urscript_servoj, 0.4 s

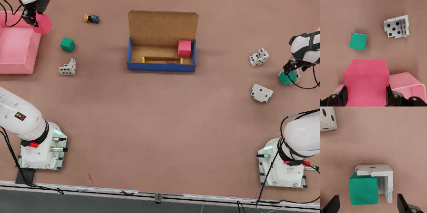R joints 13 -1 -25 -156 0 154 -29, 392 -609 84, 0 0 -100, 30 -95 0, 88. L joints -25 -12 28 -136 13 125 92, 468 580 244, -1 7 -100, -99 13 2, 56. Camera -302 3 1166, 39 1 -92, 7 -100 2
servoj([0.2200, -0.0185, -0.4329, -2.7200, 0.0029, 2.6871, -0.5030]) # right
rq_move(1) # right
servoj([-0.4449, -0.2046, 0.4844, -2.3822, 0.2315, 2.1813, 1.6088]) # left
rq_move(93) # left

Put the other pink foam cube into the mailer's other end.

servoj([0.2216, -0.0294, -0.4335, -2.7221, -0.0131, 2.6786, -0.4775]) # right
rq_move(0) # right
servoj([-0.6293, -0.2767, 0.3457, -2.4086, 0.2024, 2.1638, 1.7685]) # left
rq_move(209) # left
